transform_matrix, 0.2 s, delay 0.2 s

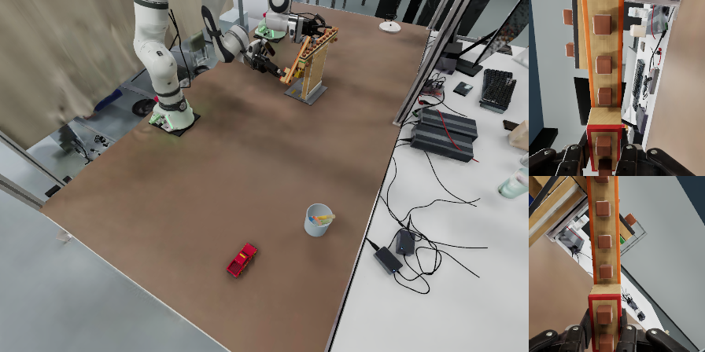R 415 -181 196, 98 -19 -6, -7 -63 77, 32. L 470 243 241, 97 22 -6, -3 -11 -99, 32. Camera 850 -1135 850, -29 50 -82, 87 49 -1
right matrix: 0.185 -0.072 0.980 0.415 0.752 -0.631 -0.189 -0.181 0.632 0.772 -0.063 0.196; gripper: 0.032
left matrix: 0.228 -0.032 0.973 0.470 -0.969 -0.109 0.224 0.243 0.099 -0.993 -0.056 0.241; gripper: 0.032

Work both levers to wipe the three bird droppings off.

right matrix: 0.195 -0.044 0.980 0.413 0.844 -0.501 -0.190 -0.188 0.500 0.864 -0.061 0.208; gripper: 0.000
left matrix: 0.221 -0.015 0.975 0.469 -0.975 0.008 0.221 0.242 -0.011 -1.000 -0.013 0.249; gripper: 0.000
